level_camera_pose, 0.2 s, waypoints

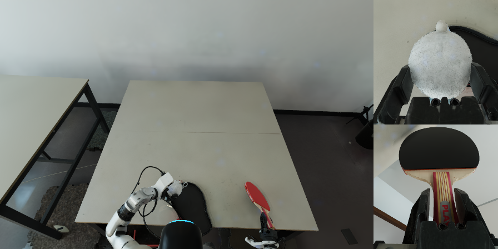R 353 935 273, 14 4 99, -75 -65 13, 35. L -76 901 386, 61 66 44, 60 -2 -80, 70. Camera 1034, -1 74 67, 100 1 0
R588734318514504599425435513035 L481725347561566544560498420070

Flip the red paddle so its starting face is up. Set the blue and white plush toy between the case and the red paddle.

R588732319513501599405470513000 L490724345564564543557498418029
